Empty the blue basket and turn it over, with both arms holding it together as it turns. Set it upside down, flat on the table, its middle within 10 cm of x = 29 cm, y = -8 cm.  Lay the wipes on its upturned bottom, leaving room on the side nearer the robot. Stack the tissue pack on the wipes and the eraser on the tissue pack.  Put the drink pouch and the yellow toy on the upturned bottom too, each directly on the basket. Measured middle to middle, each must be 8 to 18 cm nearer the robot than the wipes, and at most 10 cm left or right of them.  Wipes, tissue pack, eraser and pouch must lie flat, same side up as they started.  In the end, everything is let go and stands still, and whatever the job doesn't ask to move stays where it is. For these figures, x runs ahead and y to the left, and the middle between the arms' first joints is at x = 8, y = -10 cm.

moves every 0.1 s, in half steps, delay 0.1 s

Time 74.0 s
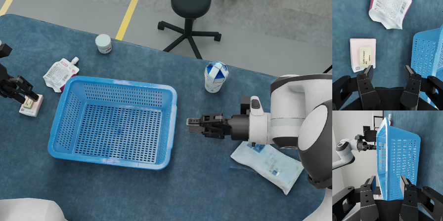C565 R518729344403519511519598498044e573609284 L397736368554582484582444488055e410599308

L531484476495496446495
L531484476495494446500
L530486474495494446495
L532484473495494446500
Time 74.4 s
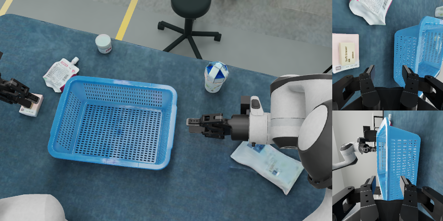C565 R518729344403519511519598498044e573609284 L401733364575565485564424492049e404602312

L532484473495496446495
L529484474496496450500
L522488482497498462500
L519488485497498466500
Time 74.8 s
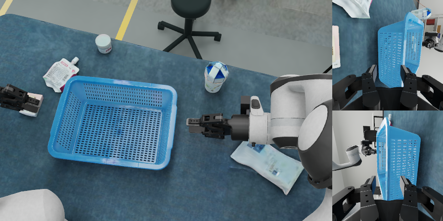C565 R518729344403519511519598498044e573609284 L405732360588545487545411495044e398607316

L517486487497498470500
L517484487497498470500
L515484486497498472500
L515484484497498472500
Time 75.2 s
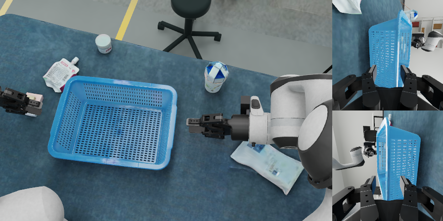C565 R518729344403519511519598498044e573609284 L407731358594533488532405497044e394611319

L515486484497498472500
L511488487498500476500
L506490492498500484500
L503492495498502490500
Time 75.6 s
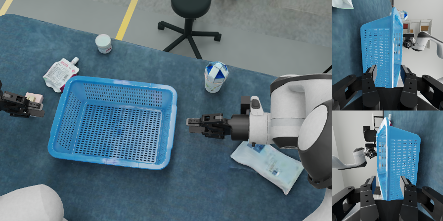C565 R518729344403519511519598498044e573609284 L409730357597523490522403497044e392614320

L503490497499502494500
L503488497499502494500
L503488497
L503488495
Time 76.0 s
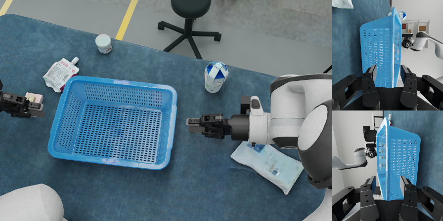C565 R518729344403519511519598498044e573609284 L409730357597522490522402497044e391615321

L503488495
L503488495
L503488495
L501490496
L501492496
L499496496
L499498496
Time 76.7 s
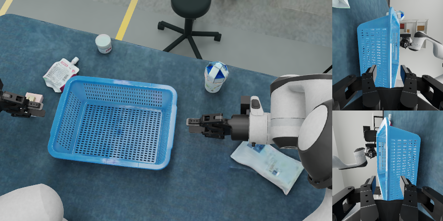C565 R518729344403519511519598498044e572609285 L409729357597520489520402497044e391615321

L499498496
R477506500 L521502495
R456510499 L541508492
R440512501 L557510490
R431514503 L565514488
R439514505 L557516490
